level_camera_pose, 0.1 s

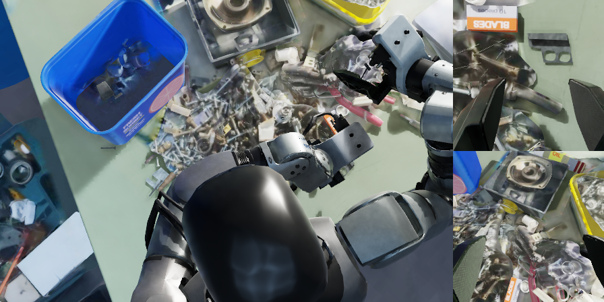R 201 812 318, -61 59 53, 68 5 73, 82. L 176 967 181, 33 91 24, 53 3 -84, 52. Camera 1016, 0 98 20, 100 0 0
R550703330439559553568505573082 L544742295533591524553503416052

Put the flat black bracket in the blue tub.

L547742295536590525554501416053
